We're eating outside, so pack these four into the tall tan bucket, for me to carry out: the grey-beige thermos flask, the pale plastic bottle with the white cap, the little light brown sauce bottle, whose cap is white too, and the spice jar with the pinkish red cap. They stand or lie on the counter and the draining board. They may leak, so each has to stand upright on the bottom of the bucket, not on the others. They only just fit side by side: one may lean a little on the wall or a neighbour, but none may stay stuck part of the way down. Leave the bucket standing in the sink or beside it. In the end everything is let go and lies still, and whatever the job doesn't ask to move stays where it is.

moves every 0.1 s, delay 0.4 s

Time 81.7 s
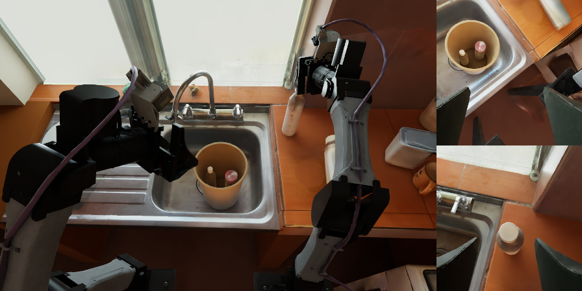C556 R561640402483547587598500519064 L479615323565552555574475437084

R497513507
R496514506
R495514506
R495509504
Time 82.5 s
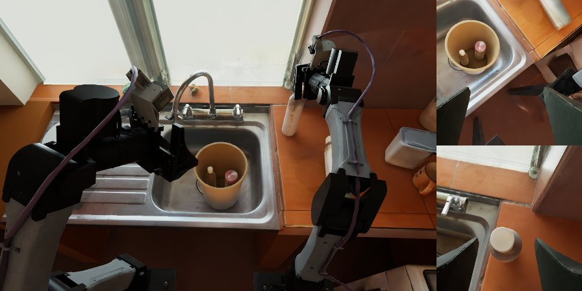C556 R562649406484547587598500518064 L479615323565552555574475437084

R496508503
R495505502
R495502502
R495501502
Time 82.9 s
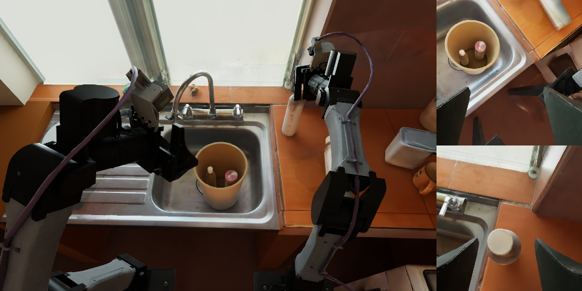C556 R563651407485547587598500517064 L479615323565552555574475437084

R495501502
R495501502
R495501501
R495501501
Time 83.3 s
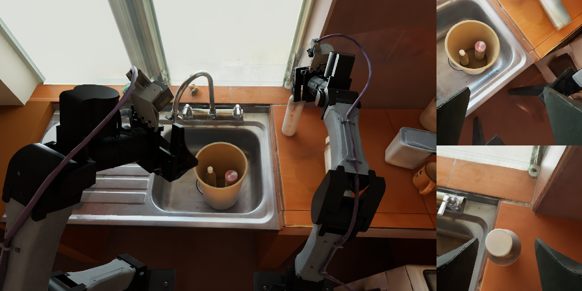C556 R563652407485547587599500517064 L479615323565552555574475437084

R496500501
R496500500
R498500500
hold
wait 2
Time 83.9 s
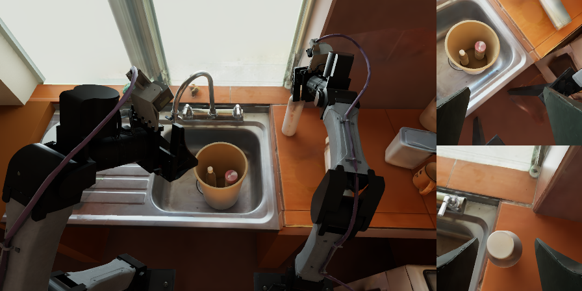C556 R562653407484547587598500518064 L479615323565552555574475437084

R500499500501500500460
R500499500501500500460
R500500499500500500460
R500499499500500500472
R500499499500500500473
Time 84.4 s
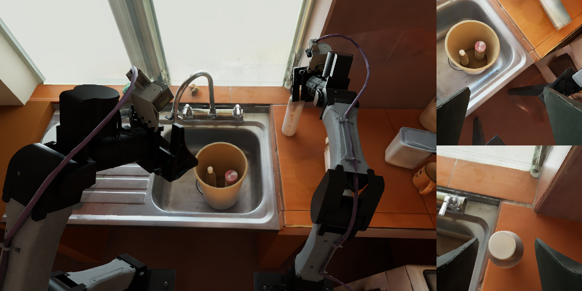C556 R562653408484547587598500518055 L479615323565552555574475437084

R500499499500500500473
hold
hold
hold
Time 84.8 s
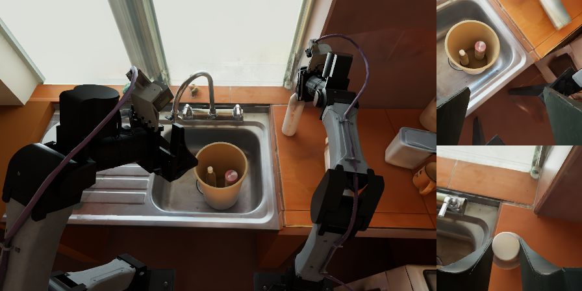C556 R562653408484546587598500518028 L479615323565552555574475437084

hold
R500484498
R500470498
R490453492
R481439492506500499490
R471436488510500499490
R466440484512500499490
R467447477510501500490
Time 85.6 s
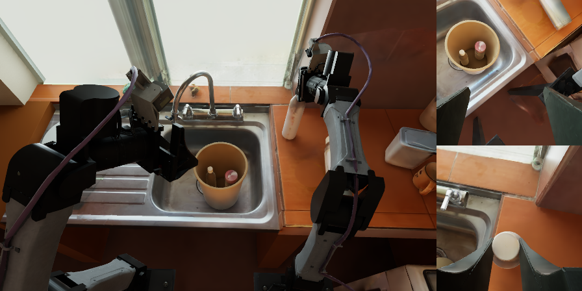C556 R561653405484553584599502517028 L479615323565552555574475437084

R469447472510502500490
R470449470510503500490
R470453471510503501490
R470459472508504501490
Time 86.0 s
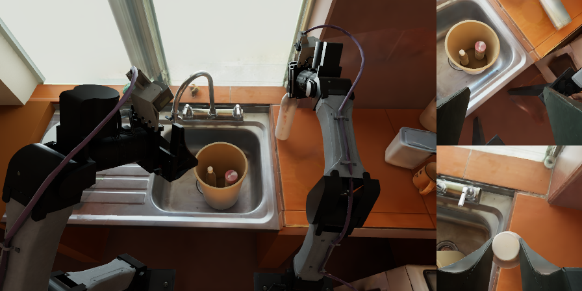C556 R551647402483555582598502519028 L479615323565552555574475437084

R470463473508504501490
R470464474508504501490
R470464474508504501490
R471464475508505502490
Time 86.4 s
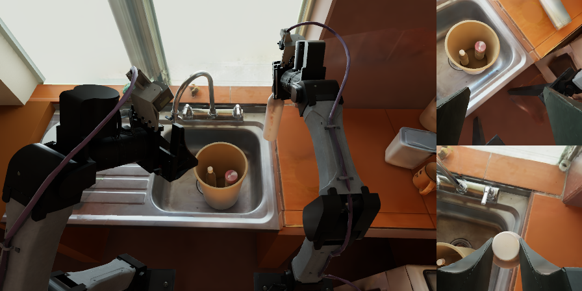C556 R538639395483553583598501520028 L479615323565552555574475437084

R472464476508505502490
R472466478508506502490
R471466480509506503490
R471464482510506503490
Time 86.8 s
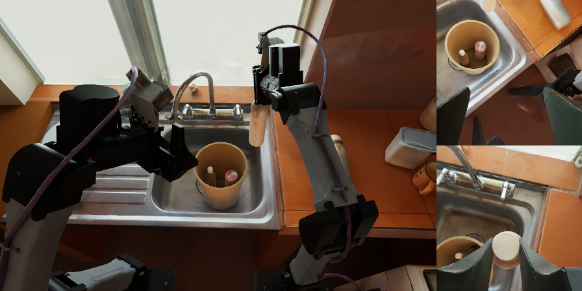C556 R524637388483554583598500520028 L479615323565552555574475437084

R472466484510506504490
R475468487510506504490
R479469491510507504490
R484471495509506504490
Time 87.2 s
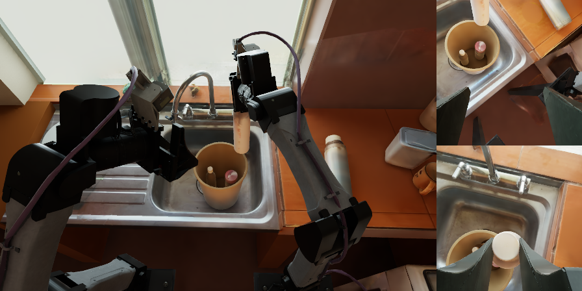C556 R510638382484555582598499520028 L479615323565552555574475437084

R491477499508506504490
R497483503508506504490
R500487504507505503490
R501492503506504503490
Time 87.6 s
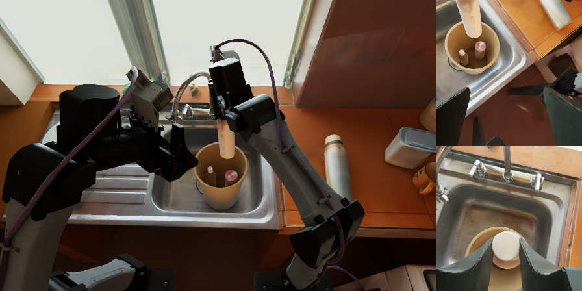C556 R499637376485554583598498520028 L479615323565552555574475437084

R502492501505503502490
R501489500506502503490
R501485500507502503490
R501484499507502503490
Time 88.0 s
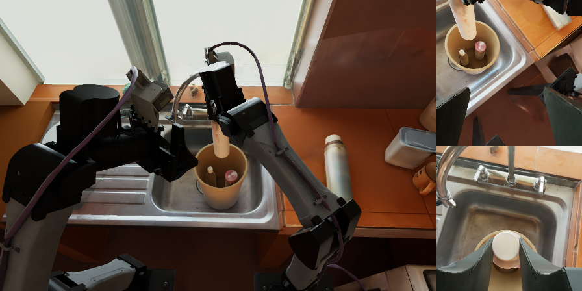C556 R496638376486552584599499517028 L479615323565552555574475437084

R503479498507502503490
R504475498507503504490
R505472499507503504490
R505472499508502504490
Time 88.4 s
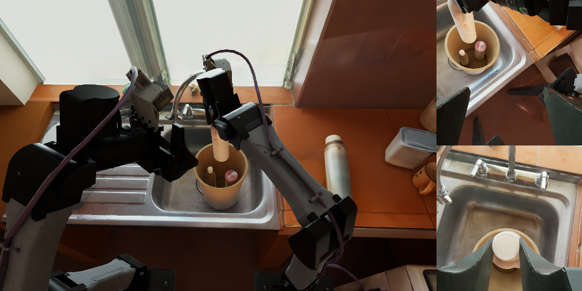C556 R495643377487553584599498517028 L479615323565552555574475437084

R504471499508502504490
R505472499507502504490
R505473498507502503490
R504476499506501503490
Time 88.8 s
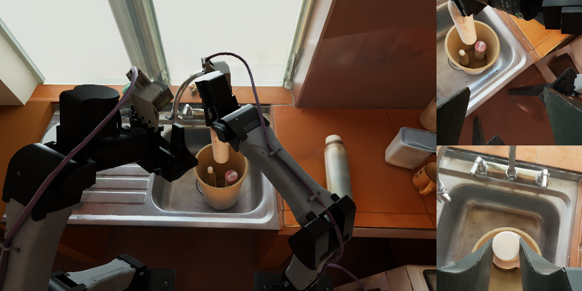C556 R495645376488554584599498516028 L479615323565552555574475437084

R502482500504501503490
R500490501
R498495502
R499498502
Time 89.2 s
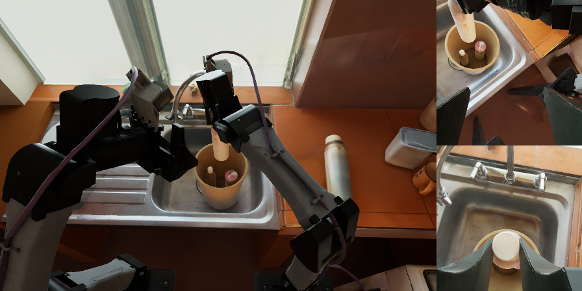C556 R496641376488550586599498515028 L479615323565552555574475437084

hold
R499502501
R499503501
R499503501
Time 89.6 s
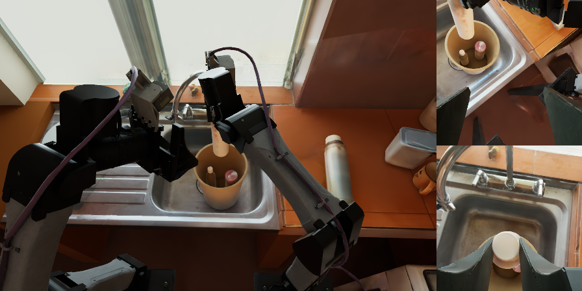C556 R496637376488547587599499514028 L479615323565552555574475437084

R499503501
R499503501
R499503501
R499503501
R499504501
R499504501
R499505501
R500517502
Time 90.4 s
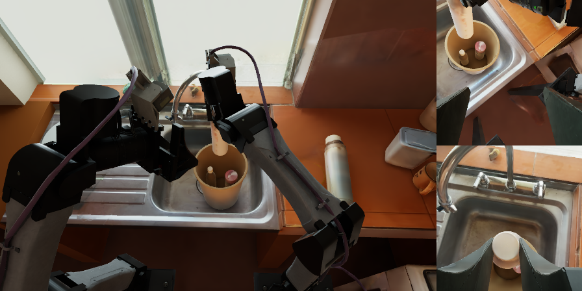C556 R496636376487547588599500514028 L479615323565552555574475437084

R500529503
R502544502
R506551497497501497490
R507544495
R508535495
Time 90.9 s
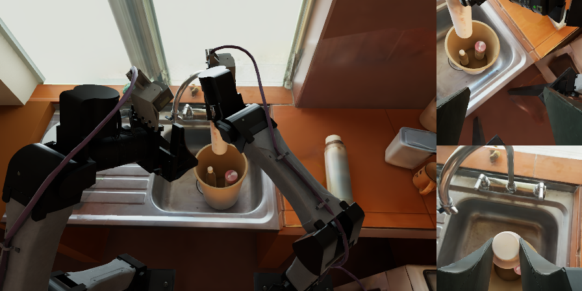C556 R495637377487545588599501514028 L479615323565552555574475437084

R510527494
R510524493
R509524493
R508525493
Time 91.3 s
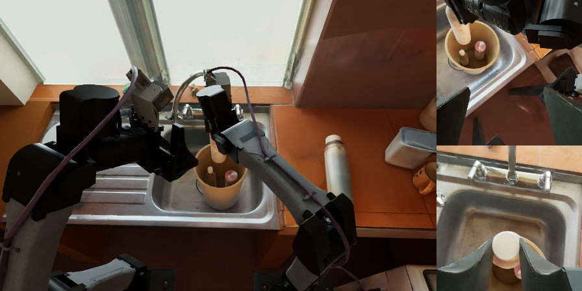C556 R494654379488548587599499514028 L479615323565552555574475437084

R509528492
R509531491
R509533490
R509535490
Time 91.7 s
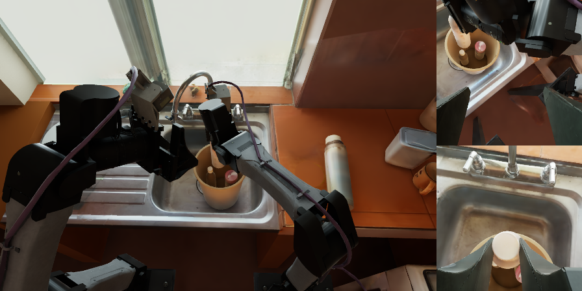C556 R494664379488548587599500514028 L479615323565552555574475437084

R508537492
R508541492
R507545493
R507550493497501497490
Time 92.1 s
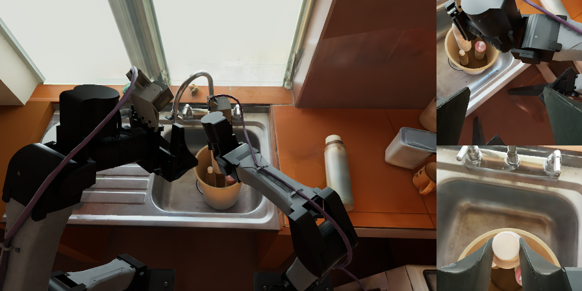C556 R495674378487547588599500514028 L479615323565552555574475437084

R507543493496501497490
R507539493496501497490
R506533494498501498490
R506533493498501498490
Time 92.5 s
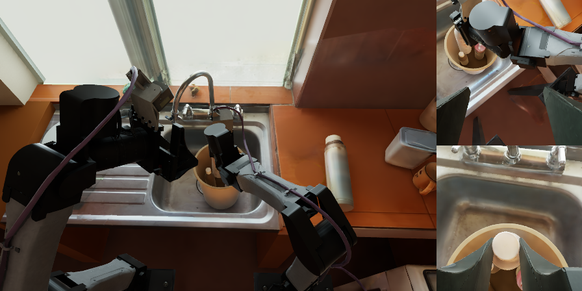C556 R495683377487544589599502514028 L479615323565552555574475437084

R507531492497501497490
R507528493497501497490
R506524493497501498490
R507524493497501497490
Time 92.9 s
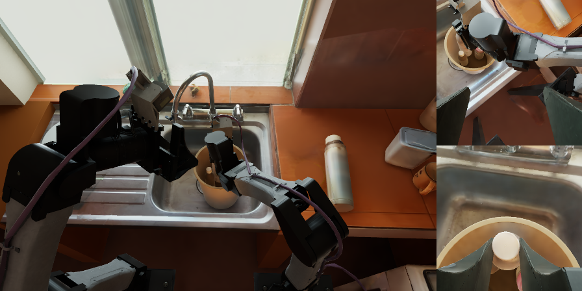C556 R495691377487544589599502514028 L479615323565552555574475437084

R507521493497501497490
R507521493498501498490
R507521493498501498490
R507524493497501497490
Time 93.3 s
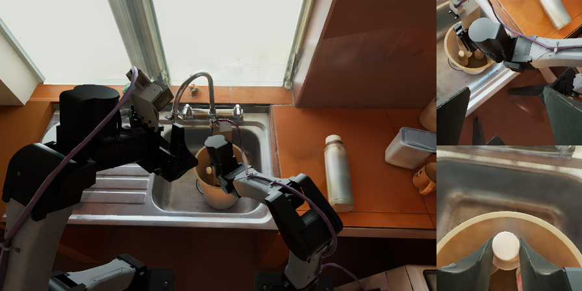C556 R495696377487545588599501514028 L479615323565552555574475437084

R507522493497501497490
R507519493498501498490
R507515493
R507514492498501498490
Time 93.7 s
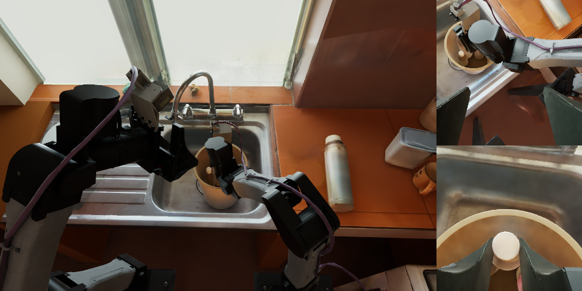C556 R495698378487545588599501514028 L479615323565552555574475437084

R507514492498501498490
R507514493498501498490
R506511494498501498490
R504507496
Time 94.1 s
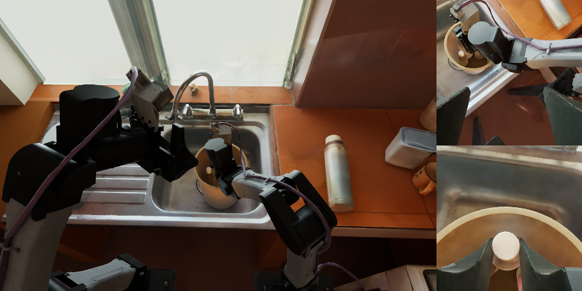C556 R495700378487545588599501514028 L479615323565552555574475437084

R502504498
R501502499
hold
hold
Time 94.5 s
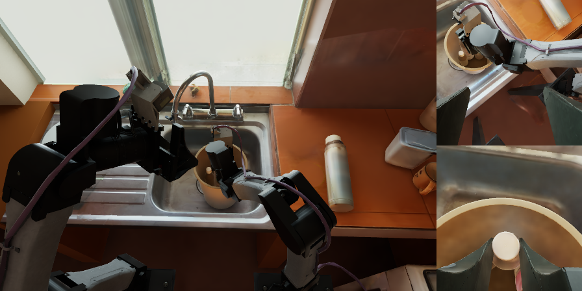C556 R496702376488547588599501513028 L479615323565552555574475437084

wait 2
R500501500500499499519
R500500500500499499519
R500501499500499499516
R500503498
R500503498
R500502498
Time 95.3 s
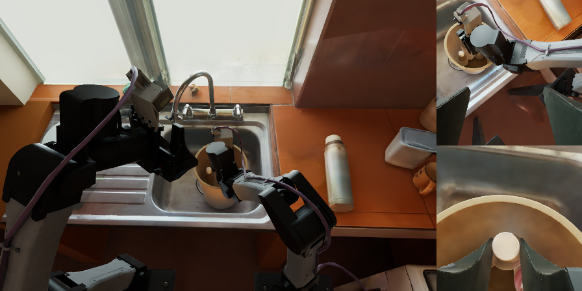C556 R496703376489546588599501512037 L479615323565552555574475437084

R500503498
R500502498
R500502498
R500502498
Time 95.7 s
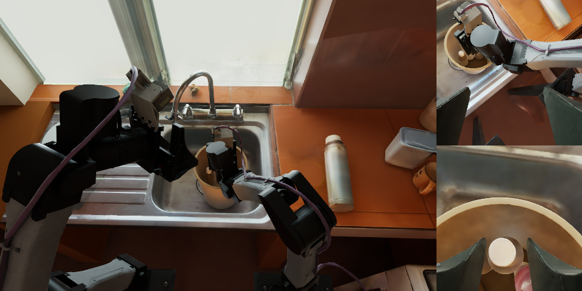C556 R496702376489546588599501512046 L479615323565552555574475437084

hold
hold
R499484500
R499467501
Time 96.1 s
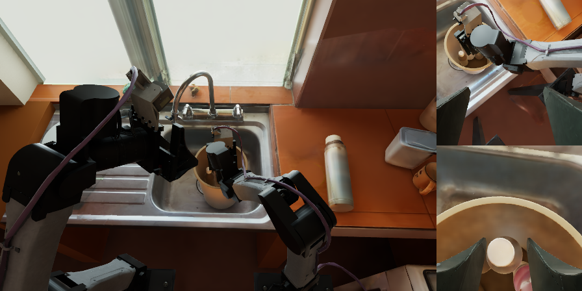C556 R497702376489546588599500513046 L479615323565552555574475437084

R501439505501500502540
R502411512505501504540
R499421516509502507523
R511440513507503505500
R529464506500504500500
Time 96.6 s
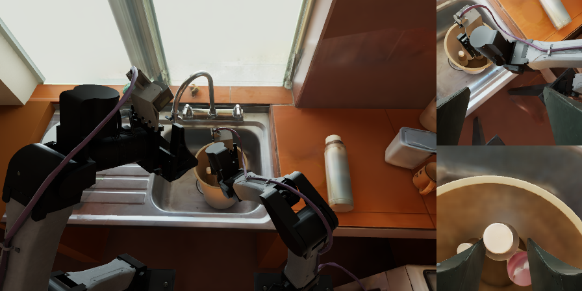C556 R499705372492555583599495514054 L479615323565552555574475437084

R540469505497505497500
R528463509501504500500
R526458510503503502500
R531461506501503501500
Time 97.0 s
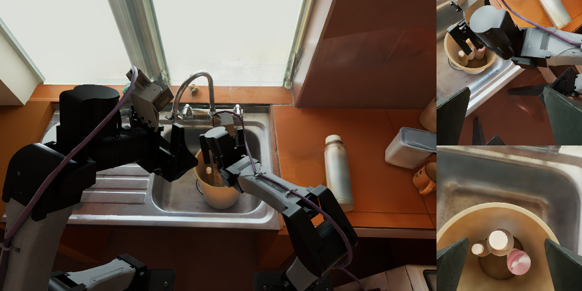C556 R500688372492555583599495513086 L479615323565552555574475437084

R539463505499504499500
R528465507502503501500
R528466507502502501500
R533469503500503500500
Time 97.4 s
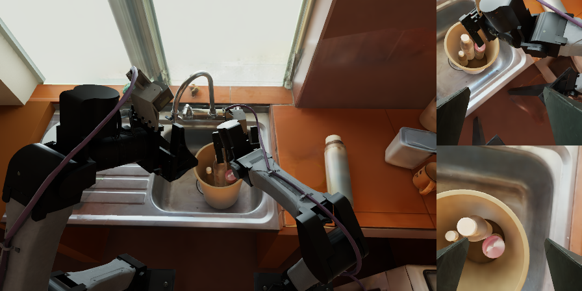C556 R512685370499563578599490510086 L479615323565552555574475437084

R540468502498504499500
R530468506501503501500
R529468506502502502500
R533471502500502501500
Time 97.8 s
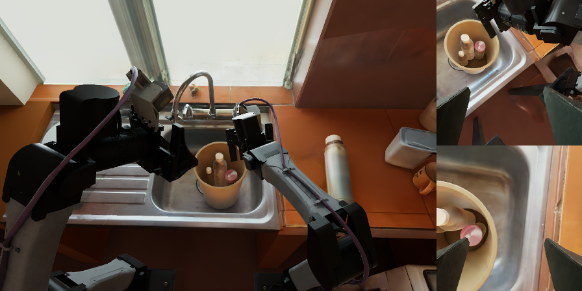C556 R523682368504569573599487507086 L479615323565552555574475437084

R541472499498503500500
R530472503
R530473503501502502500
R533475500499502502500
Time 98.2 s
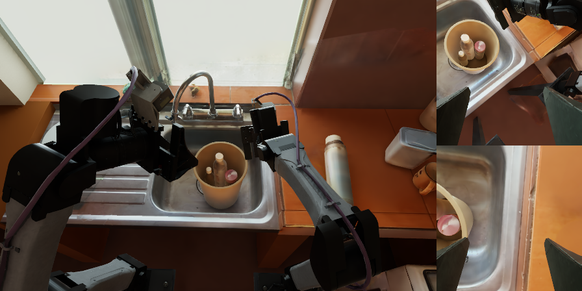C556 R535679366509575566599485504086 L479615323565552555574475437084

R541476499498503502500
R531479502
R531483501499501502500
R533486498497501502500
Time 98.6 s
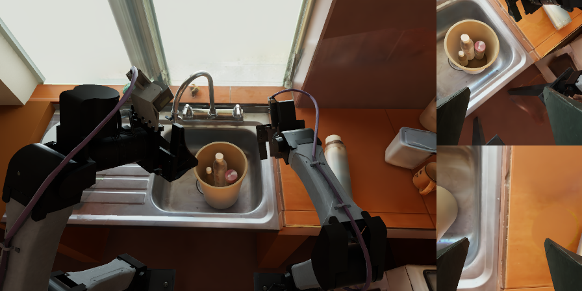C556 R546677363512580559599484502086 L479615323565552555574475437084

R541486498496503502500
R531490502497502502500
R531495501496502503500
R534497498495502504500
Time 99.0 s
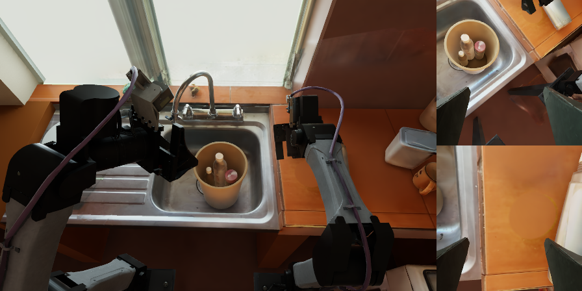C556 R558675359514584552599485499086 L479615323565552555574475437084

R542497496494503505500
R532496500497502504500
R529499502498502505500
R528501500497502506500
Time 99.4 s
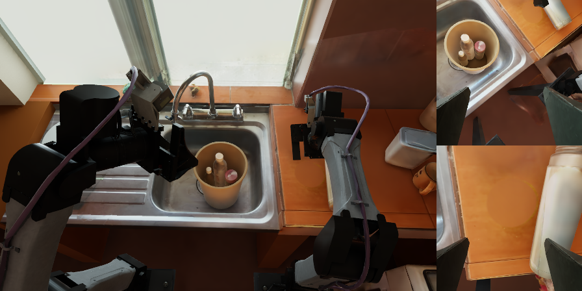C556 R569674355514589544599486496086 L479615323565552555574475437084

R530502500497503506500
R527501501498503505500
R521499503499502504500
R518498504500501504500
